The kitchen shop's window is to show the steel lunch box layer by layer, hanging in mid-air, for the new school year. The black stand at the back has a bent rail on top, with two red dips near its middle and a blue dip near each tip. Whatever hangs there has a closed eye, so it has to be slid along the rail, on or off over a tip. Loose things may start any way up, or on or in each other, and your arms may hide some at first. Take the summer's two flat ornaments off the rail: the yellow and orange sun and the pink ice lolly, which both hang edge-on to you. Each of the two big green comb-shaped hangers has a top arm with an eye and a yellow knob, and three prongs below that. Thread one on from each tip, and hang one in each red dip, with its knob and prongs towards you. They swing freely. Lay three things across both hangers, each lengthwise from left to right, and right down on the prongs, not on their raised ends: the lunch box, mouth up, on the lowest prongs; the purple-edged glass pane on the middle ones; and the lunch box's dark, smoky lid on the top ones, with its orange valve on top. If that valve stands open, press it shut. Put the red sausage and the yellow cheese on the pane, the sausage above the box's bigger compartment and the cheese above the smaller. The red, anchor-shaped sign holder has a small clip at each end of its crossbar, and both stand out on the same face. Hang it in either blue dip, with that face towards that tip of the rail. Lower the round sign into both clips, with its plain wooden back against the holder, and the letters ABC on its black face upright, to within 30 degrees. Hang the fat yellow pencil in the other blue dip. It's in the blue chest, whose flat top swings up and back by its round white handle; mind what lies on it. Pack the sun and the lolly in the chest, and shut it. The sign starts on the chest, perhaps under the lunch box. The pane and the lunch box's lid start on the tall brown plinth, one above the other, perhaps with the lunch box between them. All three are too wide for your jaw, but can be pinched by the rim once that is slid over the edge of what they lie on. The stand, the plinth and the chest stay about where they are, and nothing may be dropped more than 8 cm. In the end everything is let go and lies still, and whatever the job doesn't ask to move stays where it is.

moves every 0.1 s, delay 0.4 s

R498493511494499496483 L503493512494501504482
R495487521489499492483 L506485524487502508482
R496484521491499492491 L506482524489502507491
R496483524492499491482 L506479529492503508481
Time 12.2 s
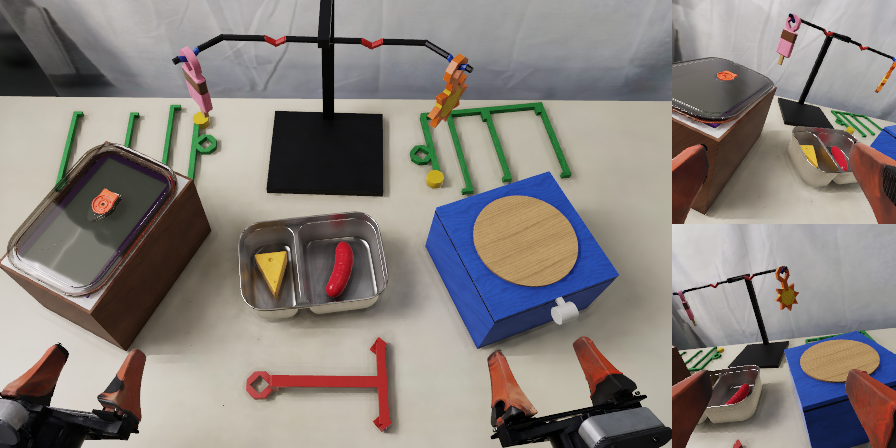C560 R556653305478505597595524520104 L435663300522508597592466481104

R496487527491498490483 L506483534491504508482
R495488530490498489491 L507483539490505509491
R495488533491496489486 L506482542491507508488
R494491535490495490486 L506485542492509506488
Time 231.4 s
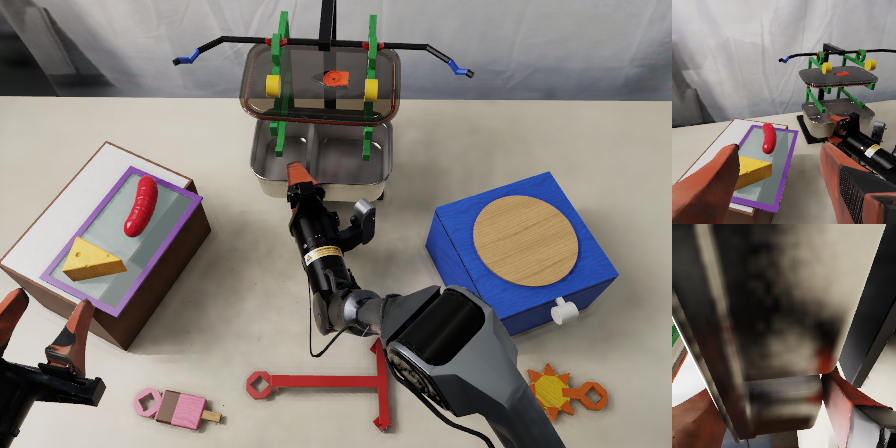C560 R487686385471506595500600493065 L432634304520512597598500480059

R500495510
R500495509
R500495507
R500495504
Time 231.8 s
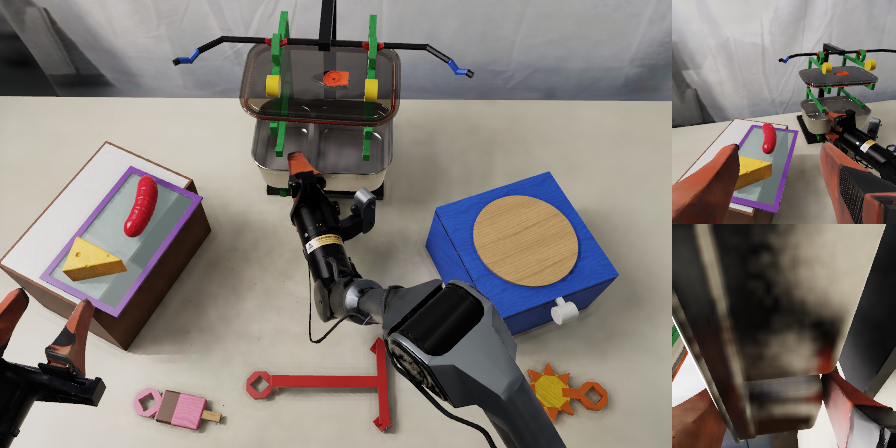C560 R487686389471506595501600494065 L432634304520512597598500480059

R499494502
R500494501502500501500
R502493501502501502500
R502494501
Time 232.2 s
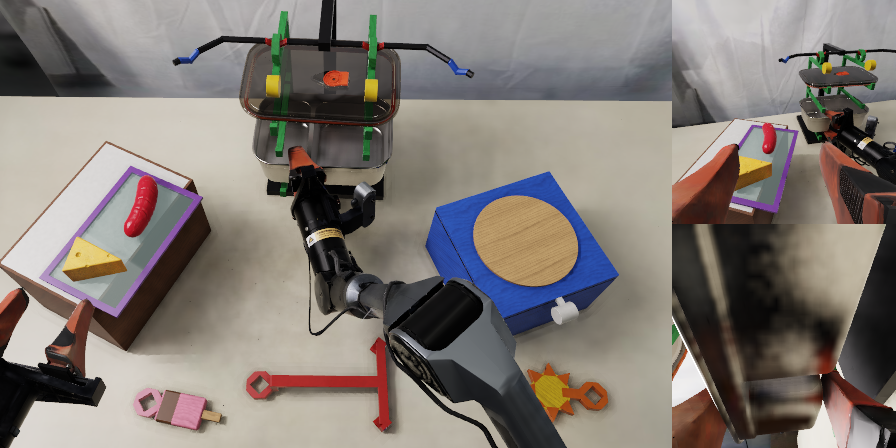C560 R487686392471505595501600495065 L432634304520512597598500480059

R502494500
R502494500
R502494501
R502494501
R502494500
R502495501
R502496500
R501497500
R501498500
hold
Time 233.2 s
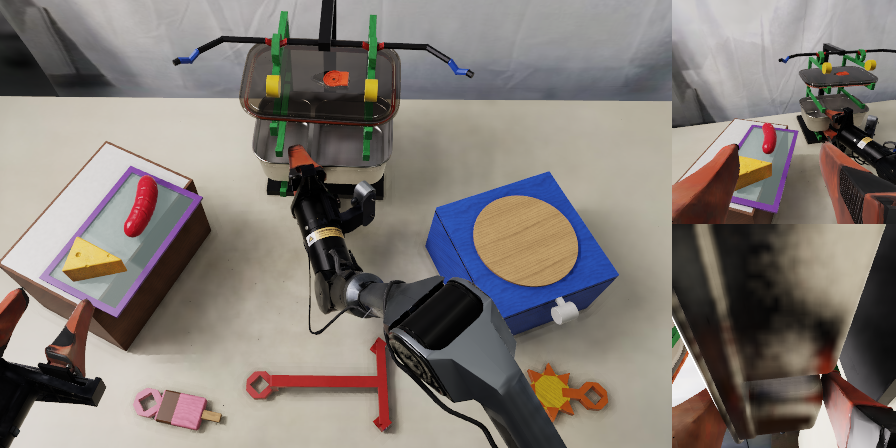C560 R487685392471504595501600496065 L432634304520512597598500480059

hold
hold
R500499500502499501500
R500500499503499502500
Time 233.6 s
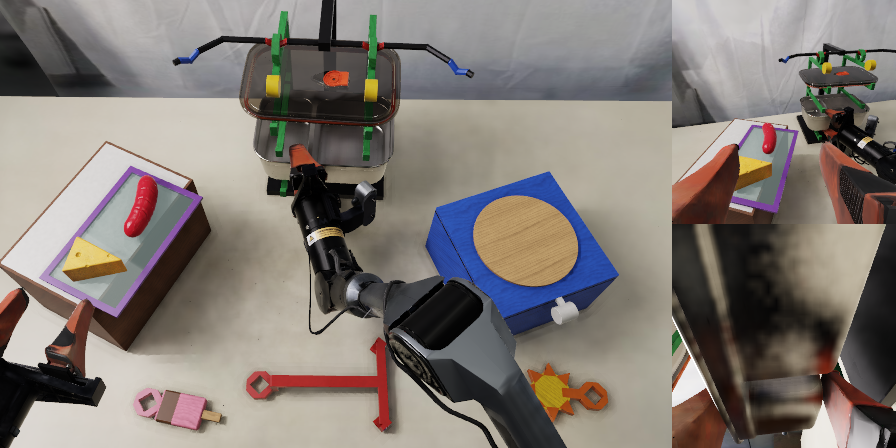C560 R488685392471504596500600496065 L432634304520512597598500480059

R500502499503499501500
R499506499
R498512500
R498514500
R499514500499499498528
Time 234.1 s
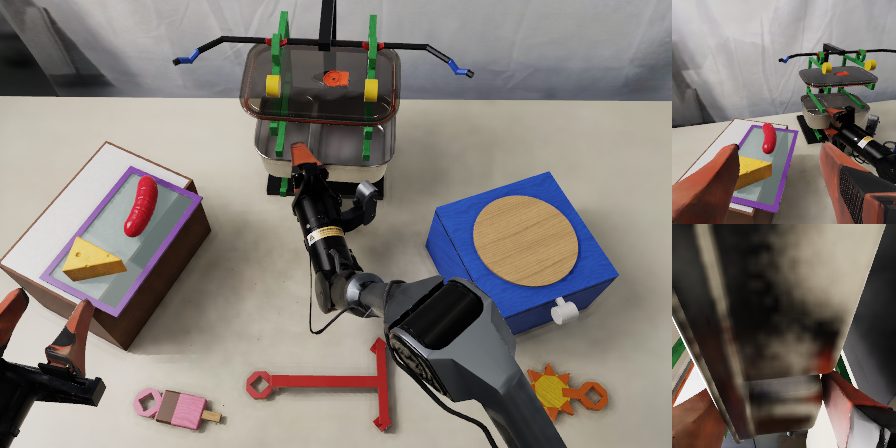C560 R488683392471500596496600499065 L432634304520512597598500480059

R499512500498499498528
R499511500498499498517
R499512499498499498500
R499512500498499498500
